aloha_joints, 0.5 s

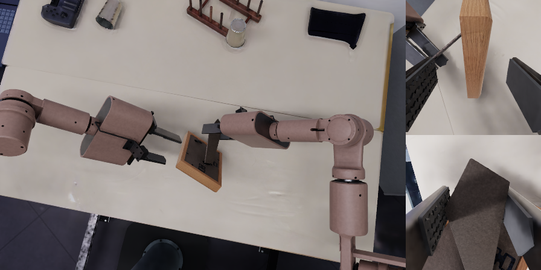R joints -34 73 60 -49 79 89 14, 553 -131 130, -3 72 -70, -3 -70 -72, 44. L joints -136 -90 142 -85 -64 70 73, 480 -32 181, -1 -77 -64, -76 43 -50, 63. Camera 410 -137 895, 17 4 -99, 20 -98 -1
[-2.372, -1.576, 2.471, -1.483, -1.120, 1.218, 1.274, 0.77, -0.600, 1.279, 1.040, -0.862, 1.386, 1.558, 0.250, 0.53]

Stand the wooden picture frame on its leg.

[-2.364, -1.621, 2.491, -1.422, -1.109, 1.199, 1.297, 0.59, -0.599, 1.279, 1.040, -0.863, 1.386, 1.558, 0.251, 0.00]
